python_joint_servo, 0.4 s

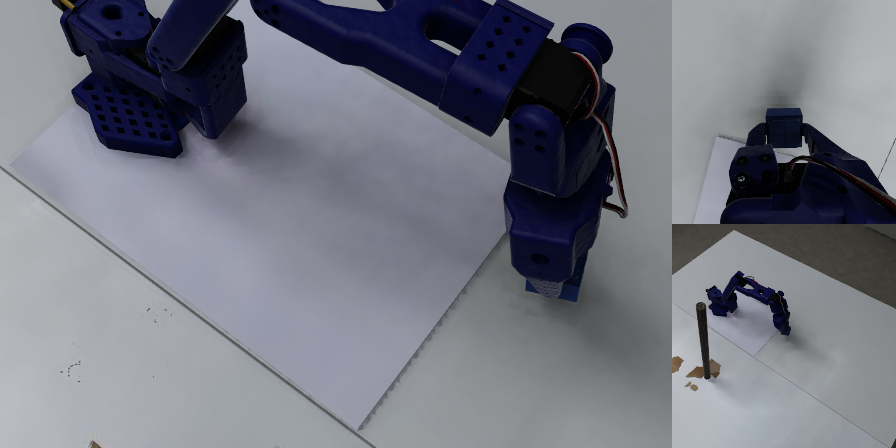R joints -11 28 -25 73 105, 271 58 49, 23 4 -97, 37 -93 5, 30. Camera 321 -194 531, -30 34 -89, 74 67 0
arm.servo_j([-0.185, 0.493, -0.432, 1.277, 1.824])
arm.gripper.move(0.030)

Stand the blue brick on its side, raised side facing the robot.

arm.servo_j([-0.181, 0.370, -0.222, 1.127, 1.800])
arm.gripper.move(0.014)
